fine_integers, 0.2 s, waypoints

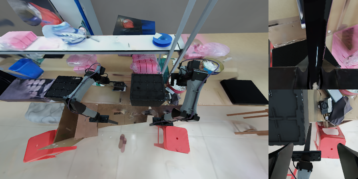R 272 -408 1168, 46 -1 -89, -2 -100 1, 86. L 355 241 1062, 37 7 -92, 93 -4 37, 9. Camera -83 -80 1740, 46 5 -88, 5 -100 -4
27161,-40787,116844,30415,-241,7383,8648,35495,24119,106171,20637,20193,4776,920

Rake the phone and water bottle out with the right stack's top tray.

27145,-40777,116843,30424,-233,7361,8695,35061,23292,106137,20328,19338,4992,0
